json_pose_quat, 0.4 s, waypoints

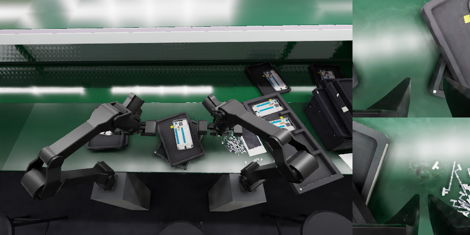R 206 -182 77, 13 -2 -99, -7 -100 2, 8. L 188 152 133, 22 -23 -95, -13 -97 21, 31. Camera -154 -19 838, 51 3 -86, 1 -100 -3
{"right": {"position": [0.206, -0.182, 0.077], "rotation": [0.010, 0.997, -0.033, 0.063], "gripper": 0.008}, "left": {"position": [0.188, 0.152, 0.133], "rotation": [0.111, 0.985, -0.053, 0.118], "gripper": 0.031}}

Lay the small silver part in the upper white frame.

{"right": {"position": [0.205, -0.235, 0.028], "rotation": [0.000, 0.996, -0.090, 0.004]}, "left": {"position": [0.188, 0.152, 0.132], "gripper": 0.032}}
